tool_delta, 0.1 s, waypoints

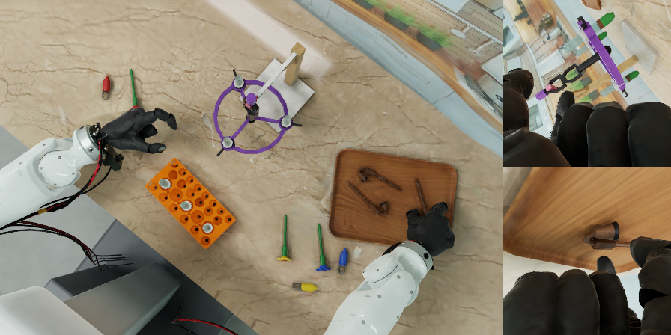R 414 1260 28, -8 82 57, -99 0 -14, 26, tips -29 -116 187, -10 -154 199, -24 -119 109, -11 -114 98, 0 -120 88. L -174 1122 184, 89 0 -45, 45 9 89, 35, tips -48 131 201, -37 168 196, -32 128 106, -16 126 95, -5 130 83. Camera 1292, 0 99 11, 100 0 0

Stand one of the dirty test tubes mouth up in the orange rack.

R495502477501499500502t501499500i500501499 L498506510500509499501t500500500
